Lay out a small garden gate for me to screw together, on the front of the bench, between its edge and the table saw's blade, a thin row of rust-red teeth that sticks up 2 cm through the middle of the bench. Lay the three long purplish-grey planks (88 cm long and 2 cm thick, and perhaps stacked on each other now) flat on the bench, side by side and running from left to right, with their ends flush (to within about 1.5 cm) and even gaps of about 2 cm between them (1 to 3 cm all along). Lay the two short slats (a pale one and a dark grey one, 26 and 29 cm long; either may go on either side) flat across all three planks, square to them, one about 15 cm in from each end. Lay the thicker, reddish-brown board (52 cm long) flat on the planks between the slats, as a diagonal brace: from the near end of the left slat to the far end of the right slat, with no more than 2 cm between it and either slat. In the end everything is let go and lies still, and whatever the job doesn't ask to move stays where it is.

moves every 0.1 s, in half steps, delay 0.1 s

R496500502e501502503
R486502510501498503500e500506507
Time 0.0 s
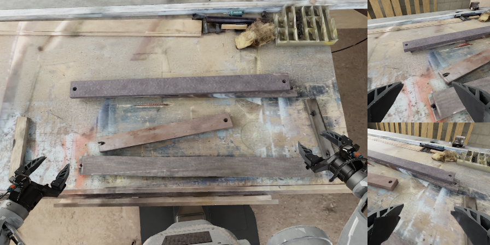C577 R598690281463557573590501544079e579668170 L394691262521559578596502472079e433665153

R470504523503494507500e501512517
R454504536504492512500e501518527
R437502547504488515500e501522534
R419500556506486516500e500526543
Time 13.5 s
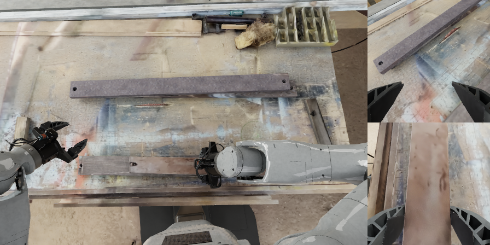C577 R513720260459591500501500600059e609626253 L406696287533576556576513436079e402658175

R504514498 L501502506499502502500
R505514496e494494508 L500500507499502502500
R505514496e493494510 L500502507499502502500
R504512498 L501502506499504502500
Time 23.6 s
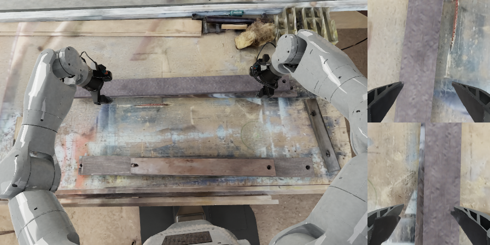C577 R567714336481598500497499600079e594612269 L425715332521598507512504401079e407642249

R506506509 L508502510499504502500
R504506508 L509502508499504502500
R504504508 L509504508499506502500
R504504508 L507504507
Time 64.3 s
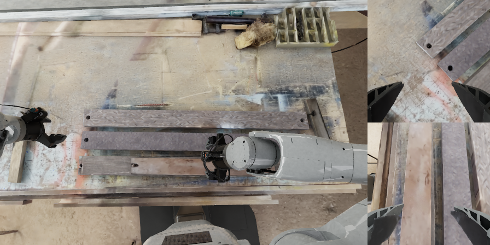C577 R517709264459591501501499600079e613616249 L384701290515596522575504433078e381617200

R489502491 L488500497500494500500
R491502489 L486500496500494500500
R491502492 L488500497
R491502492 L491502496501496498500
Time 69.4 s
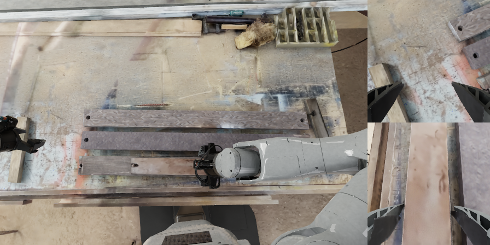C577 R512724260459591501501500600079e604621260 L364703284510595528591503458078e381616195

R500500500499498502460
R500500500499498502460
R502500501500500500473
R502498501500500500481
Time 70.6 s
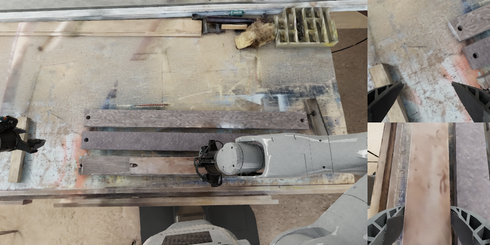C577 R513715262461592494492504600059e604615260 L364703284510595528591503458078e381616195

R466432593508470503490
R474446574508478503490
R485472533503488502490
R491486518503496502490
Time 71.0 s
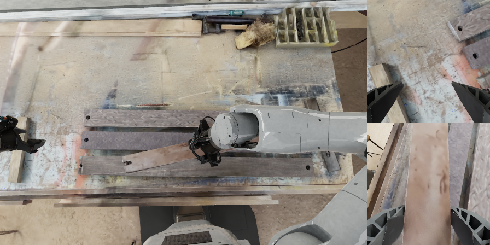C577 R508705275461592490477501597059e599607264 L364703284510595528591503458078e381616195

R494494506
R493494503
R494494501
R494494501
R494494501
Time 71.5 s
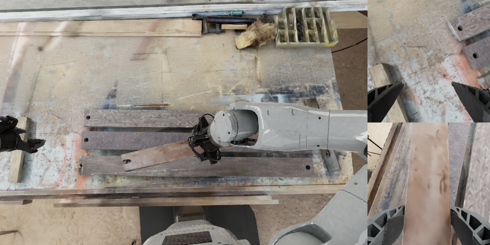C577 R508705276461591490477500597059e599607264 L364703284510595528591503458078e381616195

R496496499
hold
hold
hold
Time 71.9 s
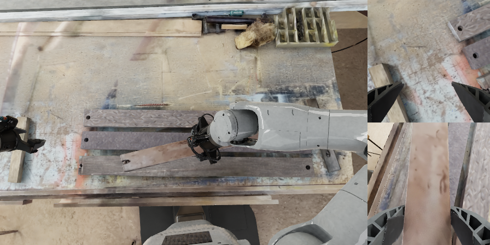C577 R508705276460591490476500597059e599607264 L364703284510595528591503458078e381616195

hold
R498506503500498500490 L488502497500494500500
R497512508500496500490 L476504493501490498500
R499518512500494500490 L469504489501486498500
R501522510 L469504489500486500500
R500522507498496499490 L471504490500488500500
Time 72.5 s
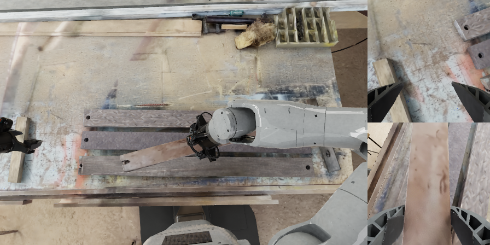C577 R507707278460591490473499596059e597607266 L360704283508595530594503465078e381616194

R500522507498496499490 L470504492501488498500
R501518506498496499490 L472504491501488498500
R503520507498496499490 L472504491500488500500
R501520506498496499490 L471504490500488500500
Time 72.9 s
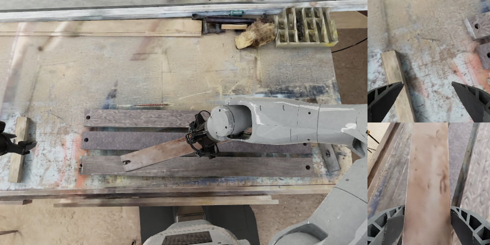C577 R506709279460591488469499595059e594608268 L354705281507595531596502472078e381616194

R500522507499496497490 L468504490501488498500
R500522507498496499490 L468504490501486498500
R501522506498496499490 L470504492501486498500
R503522507498496499490 L472504491501488498500
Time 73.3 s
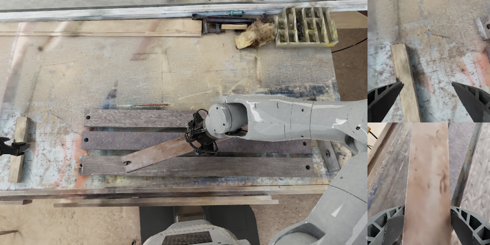C577 R506713281461591487466499594059e592609270 L348705280505595532598501481078e381616194

R501518506 L476504493500490500500
R503520502 L479504496500492500500
R503520499 L483504496501492498500
R502520497 L482504495501492498500
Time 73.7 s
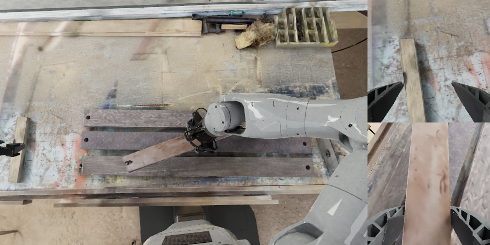C577 R505716282461591486465500594059e590610271 L344706278503594533599501487078e381616194

R503518499 L482504495500492500500
R503518499501498498490 L483504496500492500500
R503516499 L488504497500494500500
R503514499 L488502497500494500500
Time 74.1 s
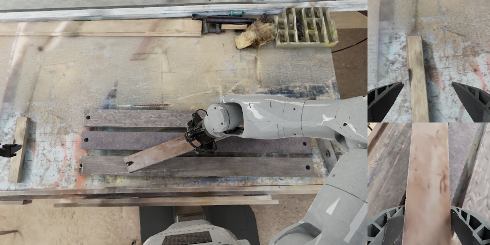C577 R505718282462591486464499593059e590612271 L340706277502594533600501492078e381616195

R503514499 L489502498
R503514499 L491502499501496498500
R503512499 L493502500501496498500
R503512499 L493502500
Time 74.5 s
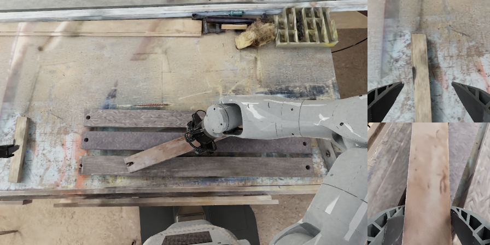C577 R505720282462591486464499593059e589613272 L338707276501594534600501495078e381616195

R503512499 L493502500500496500500
R503510499 L494502498
R503510499 L494502498501496498500
R503510499 L494502498
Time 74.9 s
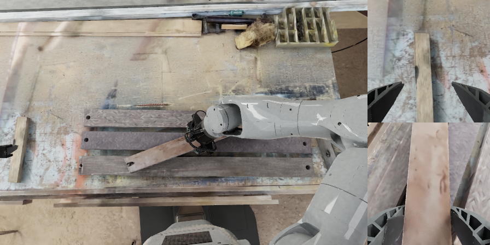C577 R505721283462591486464499593059e588613272 L337707276500594534600501497078e381616195

R503512499 L493502500500496500500
R503510499
R503508499 L497502501
R501510498 L496502499501496498500
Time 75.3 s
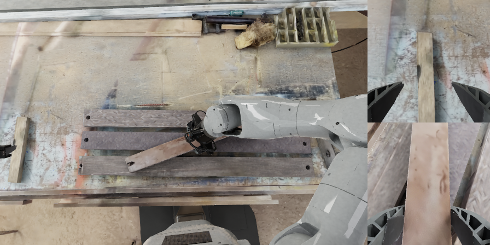C577 R505722283462591486464499593059e588614272 L335707276499594534600501499078e381616195

R501510498 L494502498
R504510498 L491502499
R503506499 L497502501500498500500
R503504499
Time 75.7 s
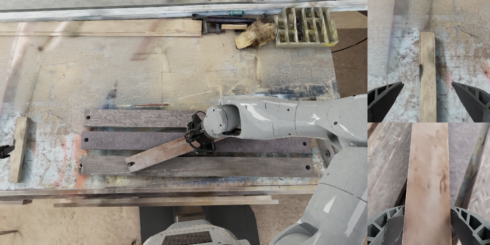C577 R505723283462591486464499593059e588614272 L334707275499594535600501501078e381617195

hold
hold
hold
R500502500498500499521
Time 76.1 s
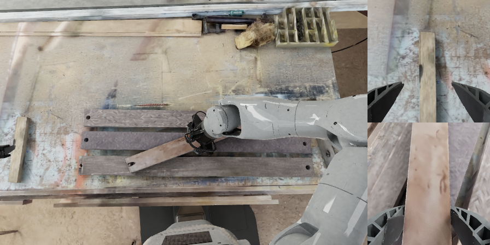C577 R505723282462591486464499593059e588614272 L335707275499594535600500501078e381617196

R500502500500500500521
R503502499500500500517
R504504498
R504504498
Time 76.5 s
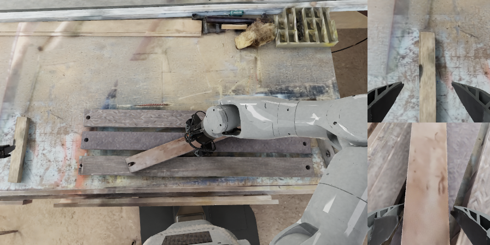C577 R505723283461591486464499593079e588614272 L335707275499594535600500501078e381617196

R504502498
hold
R506476499
R506450499498502499500
R538430508500518500500
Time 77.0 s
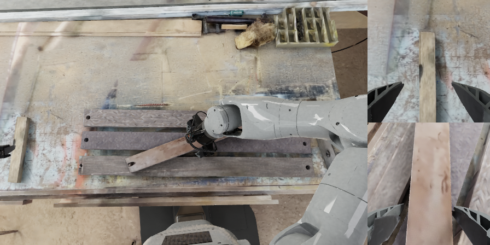C577 R506720282462591485464501593079e592612269 L335707275499594535600500501078e381617196

R569424512502530501500
R588426513500538500500
R587426510500538500500
R550452507502522501500
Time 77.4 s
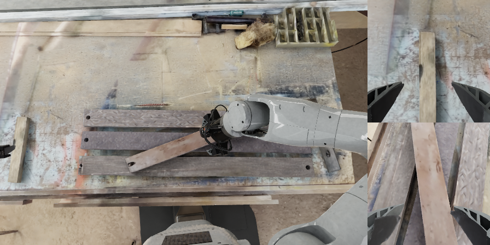C577 R522706283461592494487501599079e604607259 L334707275499594535600500501078e381617196

R514480504502506501500
R497496501
hold
Re505508496
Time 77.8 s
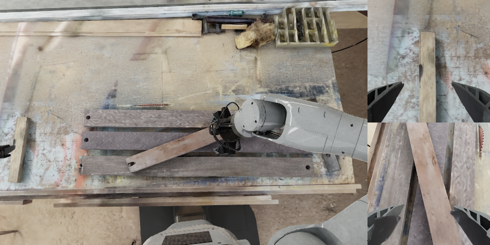C577 R524703284460592495490501599079e609606253 L334707275499594535600500501078e381617196

Re505508496
hold
hold
hold
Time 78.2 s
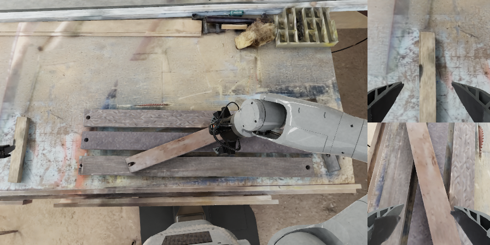C577 R524703284460592495490501599079e610607253 L334707275499594535600500501078e381617196

hold
R504500508499506502500e507506493
R521502526498522506500e518518476
R547504548496544509500e534532453
R586510570493562510500e545540429
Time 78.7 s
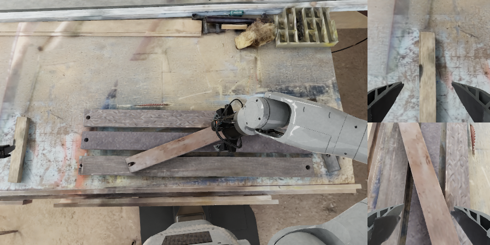C577 R528703289456590501505502600079e613610247 L334707275499594535600500501078e381617196

R631516578492578509500e550542408
R684524570492590504500e549534388
R734528546491596499500e542520372
R769524512490596493500e531504367
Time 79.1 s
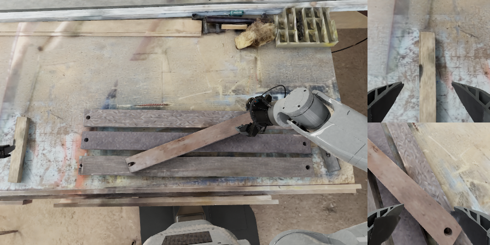C577 R561707303460589522560508579079e621615228 L334707275499594535600500501078e381617196

R785514477489592488500e519486371
R778500448491584484500e506472384
R743484432494570484500e498466402
R689478429494552484500e494468426
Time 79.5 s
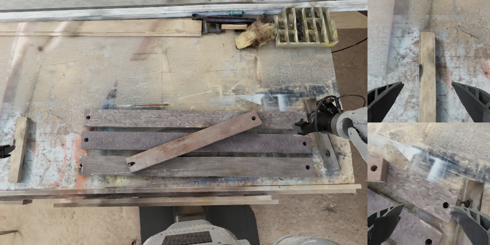C577 R615707296485593534595504532079e624613206 L334707275499594535600500501078e381617196

R616482450495532489500e493478457
R546492478498512496500e497490483
R511498495
hold
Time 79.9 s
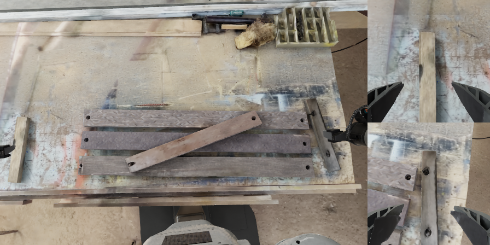C577 R629704290493594533598500519079e624609199 L334707275499594535600500501078e381617196

hold
hold
hold
R502512501500500500484 L499510502500500500488
R501524503500500500484 L499520502500500500488
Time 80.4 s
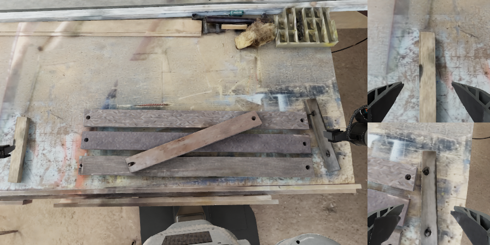C577 R629705290493594534598500519073e624609200 L334708275499594535600500502074e381617196

R499532502500500500490 L501526503498500499493
R499532502 L502528504
R502532501 L501526506
R502532501 L502526504500498500500
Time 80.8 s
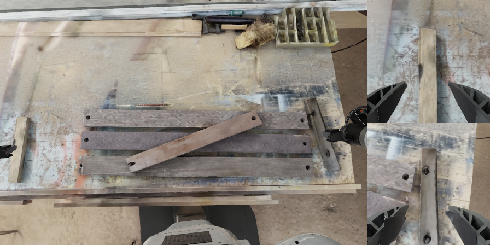C577 R629711291493594534598500519063e624610202 L334713276500594534600500502067e381618198

R502532501 L501526503
R501530503498498499500 L502526504
R502528501 L502524504
R502526501 L502522504
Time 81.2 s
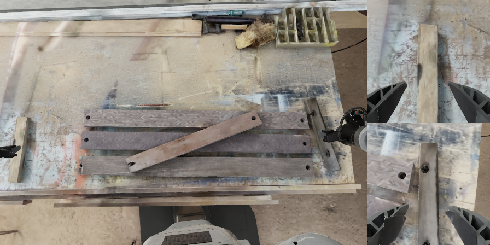C577 R629716292493594534598500520063e625612206 L334718276499594534600500503067e381620201

R503524499 L501520503
R500522500 L501518503
R500520500 L501516503
R500518500 L501516503
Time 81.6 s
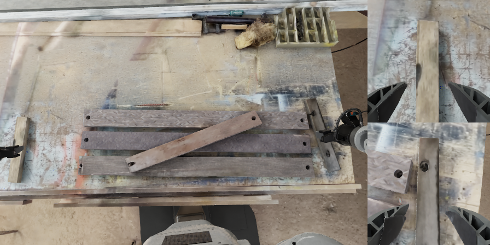C577 R629721292493594533598500521063e625612209 L334721277499594534600500503067e381621203

R500512500 L501512503
R500512500 L501510503
R500512500 L502510504
R501512498 L503512502
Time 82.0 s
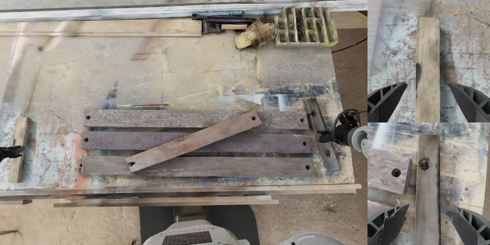C577 R629723292493594533598500521063e625613210 L334723277499594534600500503067e382622204

R501512498 L503512502
R501512498 L502510501
R501510498 L501510503
R501508498 L501510503
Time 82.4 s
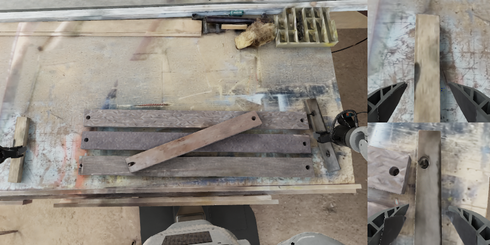C577 R629725292493594533598500521063e625614211 L334725277499594534600500503067e382623205

R501508498 L502510504
R500510500 L502508501500498500500
R501510498 L502508501
R501510498 L503508502
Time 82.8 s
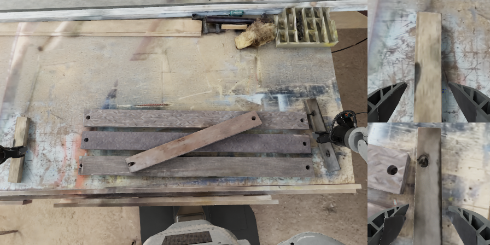C577 R629726292493594533598500521063e625614212 L334726277498594534600500504067e382624206

R501510498 L503510502
R500510500 L502510504
R501508498 L501510503
R501508498 L501508503
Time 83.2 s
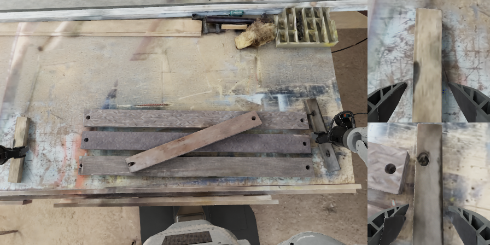C577 R629728292493594533598500521063e625614213 L334728277499594534600500504067e382624206

R501506498 L502504501
hold
L503500502
L502500504
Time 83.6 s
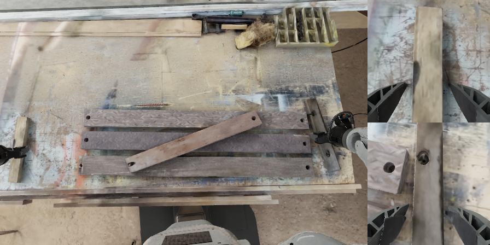C577 R629729292493594533598500520063e625615214 L334729277499594534600500504067e382625207

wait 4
R502500501500500500460 L502500501500500500460
R500500500500500500460 L500500500500500500460
R500498500500498500472 L500500500500500500469
R500498500500498500479 L500500500500500500481
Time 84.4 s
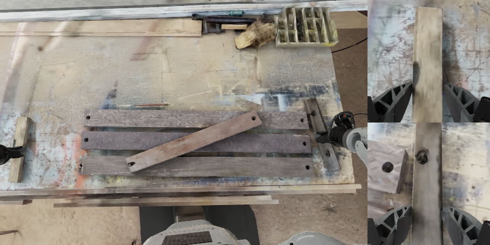C577 R630729292493594533598500520043e625615214 L334729277499594534600500504042e382625207

R500500500500500500479 L500500500500500500481
R500500500500500500479 L500500500500500500481
R500480500 L500480500
R499460502 L502460501
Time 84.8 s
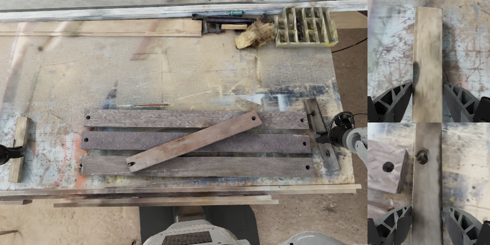C577 R629728291493594532598500521043e625614213 L335728277499594533600500504042e382624205

R489452505502502501490 L511452502
R481458507503504502490 L521458504
R453450498504510501490 L553448507500504500490
R431440495503516499490 L581432509502506501490
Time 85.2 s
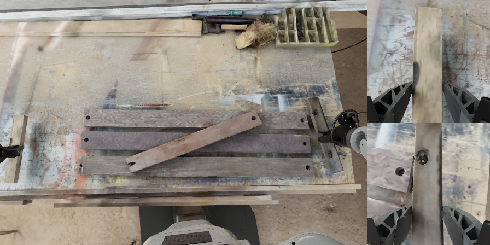C577 R626720290495594533599499516043e625612207 L339719276498595533600500504042e382619199

R412434494502514501490 L599424514503506499490
R414432495503514502490 L602426513503506499490
R417432495503514502490 L601424515503508499490
R418432493503516499490 L600424512503506499490
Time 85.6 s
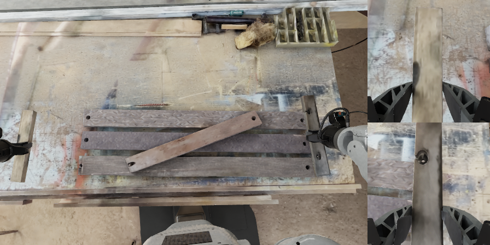C577 R610707288499594533600500504043e624611199 L358704278499594533600500501042e382613188

R443452498503508499490 L565448510
R467474502503502502490 L534472506e502480494
R493490503 L507490500e501484503
R498494503e501492503
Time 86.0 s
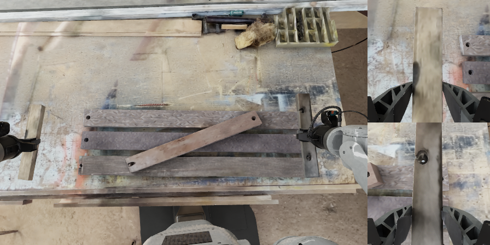C577 R602702287500594533600500499043e623610197 L368697280500594534600500499042e383610184

R499496504e499492504
hold
hold
hold
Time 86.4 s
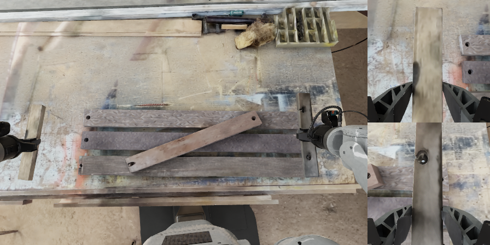C577 R602701287500594534600500499043e623610197 L368697280500594534600500499042e383610184

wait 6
R497502501 L512504501
R494506498 L523508501
R491510496 L532512502
R490512493 L531510501
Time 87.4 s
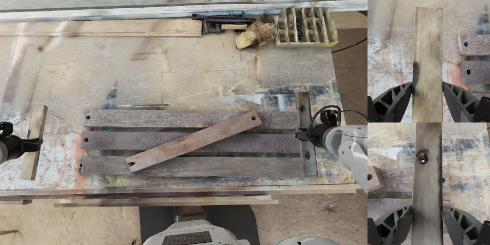C577 R601702288500594535600500499043e623610197 L371698280499594534600501500042e383610184

R490512493 L532510502
R490510493 L532510502
R489510495 L532510502
R489512495 L534512503
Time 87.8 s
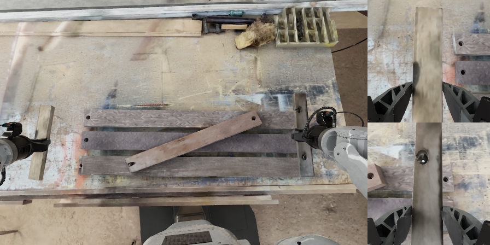C577 R599703287500594535600500499043e624610198 L376700280499594534600501500042e383609184

R490512493 L534512503e498492511
R490512493 L534510503e498492511
R492510494 L532512502
R492512494 L534512503
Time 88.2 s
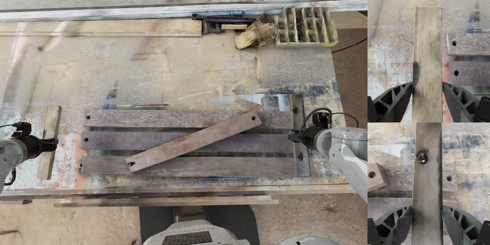C577 R597705287500594535600501499043e624610199 L382702281499594534600501500042e383609185

R492512494 L532512502
R490512493 L533512501
R490510493 L533512501
R490510493 L535512502
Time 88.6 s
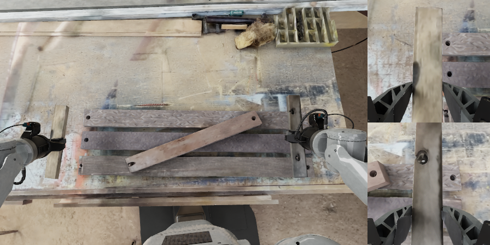C577 R595706287500594535600500499043e624610201 L387704281499594535600501500042e383610187

R490512493 L533512501
R490512493 L533512501
R490512493 L532512502
R489510495 L535512502
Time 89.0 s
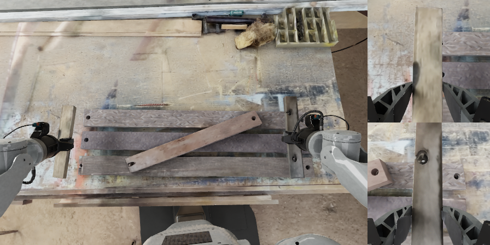C577 R593708286500594535600500499043e624611202 L393706282499594535600501500042e382611188

R490510493 L533512501
R490512493 L533512501
R492512494 L533512501
R490512493 L533512501
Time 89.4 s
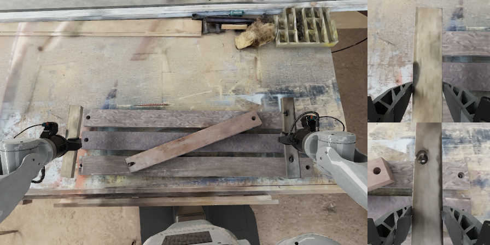C577 R591710286500594535600501499043e624611203 L399708282499594535600501500042e382612190

R490510493 L533512501
R490512493 L533512501
R492512494 L535512502
R490512493 L533512501
